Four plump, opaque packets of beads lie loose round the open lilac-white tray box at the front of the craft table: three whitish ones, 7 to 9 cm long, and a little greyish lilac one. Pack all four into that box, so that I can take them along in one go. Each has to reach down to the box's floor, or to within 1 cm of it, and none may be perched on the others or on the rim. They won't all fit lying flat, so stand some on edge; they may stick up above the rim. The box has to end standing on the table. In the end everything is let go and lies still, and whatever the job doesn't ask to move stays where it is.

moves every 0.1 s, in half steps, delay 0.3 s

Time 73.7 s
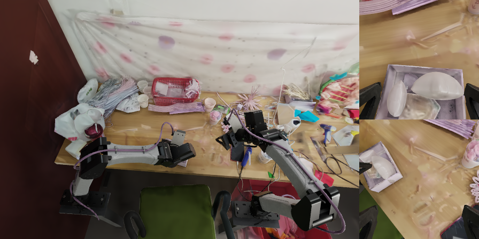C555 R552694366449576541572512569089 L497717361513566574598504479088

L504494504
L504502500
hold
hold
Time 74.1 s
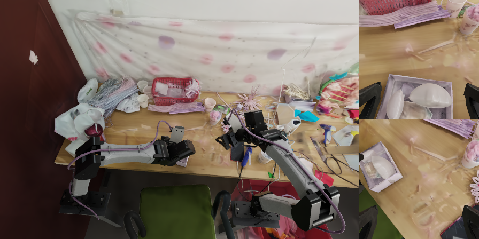C555 R552694366449576541572512569089 L498710362516561578598497481088

hold
L502504500
L500506500
L500506500
L500506500
L500506500
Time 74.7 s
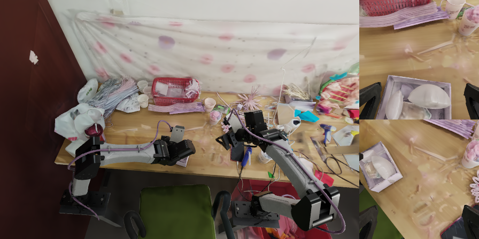C555 R552694366449576541572512569089 L499709362517560578598497481088

L500506500
L500506500
L500506500
L500506500
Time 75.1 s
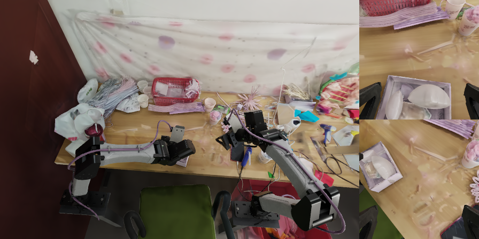C555 R552694366449576541572512569089 L499709362517560578598497481088

L500506500
L500506500
L500506500
L500506500
